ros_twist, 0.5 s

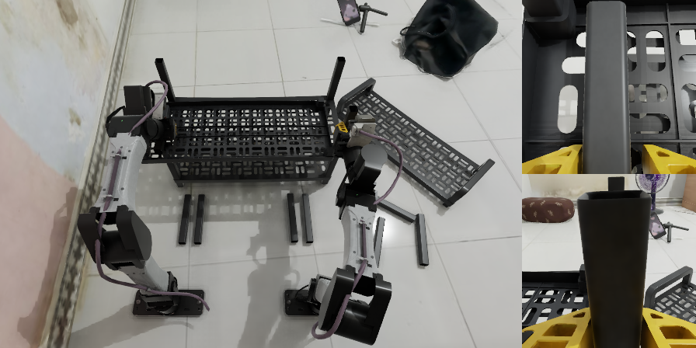R 407 -283 320, 100 3 -2, 3 -100 0, 22. L 452 249 246, 63 2 -77, 3 -100 1, 31. Camera -117 -35 940, 51 -1 -86, 0 -100 2

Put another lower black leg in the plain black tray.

right_twist: {linear: {x: -0.017, y: 0.005, z: 0.063}, angular: {x: -0.02, y: -0.13, z: 0.01}}
right_gripper: {position: 0.019}
left_twist: {linear: {x: -0.010, y: 0.000, z: 0.067}, angular: {x: 0.00, y: 0.00, z: 0.00}}
left_gripper: {position: 0.030}
